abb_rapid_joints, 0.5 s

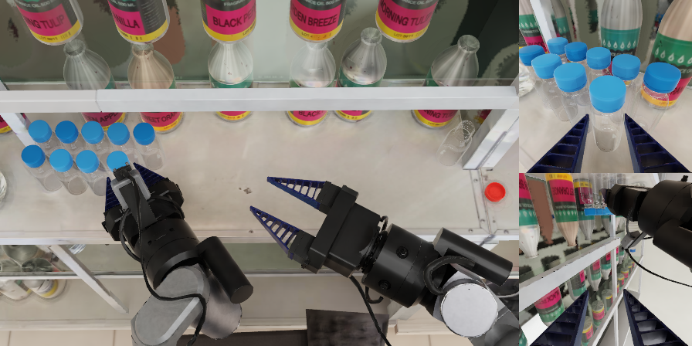R joints -22 -34 26 -111 -101 21 29, 432 41 209, 51 86 -1, -86 51 4, 46. L joints -26 21 -31 -98 -40 76 15, 534 261 60, 83 47 -30, 49 -87 0, 46. Camera 139 61 1013, 38 -2 -93, -4 -100 0
T_ROB_R: MoveAbsJ [-22.0,-33.8,26.4,-110.7,-101.0,21.0,29.4], vmax, fine, tool0;
T_ROB_R: g_MoveTo 45.9;
T_ROB_L: MoveAbsJ [-26.0,21.4,-31.0,-98.5,-40.1,76.3,15.4], vmax, fine, tool0;
T_ROB_L: g_MoveTo 45.7;

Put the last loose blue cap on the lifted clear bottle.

T_ROB_R: g_MoveTo 47.3;
T_ROB_L: MoveAbsJ [-22.0,20.0,-34.9,-107.7,-44.0,83.2,17.8], vmax, fine, tool0;
T_ROB_L: g_MoveTo 44.8;
